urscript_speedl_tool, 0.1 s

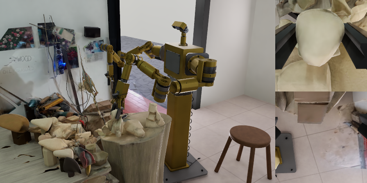R -260 755 2179, -2 100 -2, -36 1 93, 91. L -145 674 1397, -26 95 -17, -54 0 84, 54. Camera 841, 0 34 94, 100 0 0

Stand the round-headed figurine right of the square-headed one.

speedl(in_tool([0.000, 0.000, 0.000, 0.00, 0.00, 0.00]), a=5) # right
rq_move(0) # right
speedl(in_tool([-0.002, 0.017, -0.012, -0.02, 0.00, 0.02]), a=5) # left
rq_move(220) # left
